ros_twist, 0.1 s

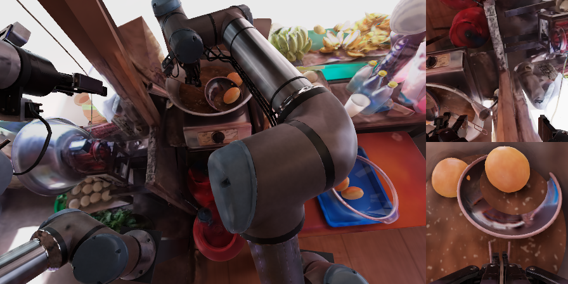R 630 141 213, 9 -13 -99, -99 10 -10, 5. L 373 355 427, 50 -3 -87, 1 100 -3, 88. Camera 85 -12 759, 46 10 -88, 11 -99 -5

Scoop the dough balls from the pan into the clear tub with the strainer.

right_twist: {linear: {x: -0.012, y: -0.029, z: 0.052}, angular: {x: 0.45, y: -0.18, z: 0.01}}
right_gripper: {position: 0.000}
left_twist: {linear: {x: 0.000, y: 0.000, z: 0.000}, angular: {x: 0.00, y: 0.00, z: 0.00}}
left_gripper: {position: 0.088}
